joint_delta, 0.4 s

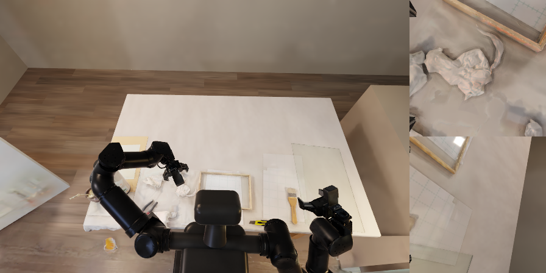R joints 26 -23 -65 -156 6 76 91, 248 -432 257, 75 30 -59, 38 -92 1, 107. L joints 59 134 32 -112 4 -10 -47, 386 216 87, -3 -10 -99, -46 88 -7, 107. Camera -113 18 1270, 55 4 -83, 5 -100 -1

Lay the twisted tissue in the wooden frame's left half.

L541572521546473469493500
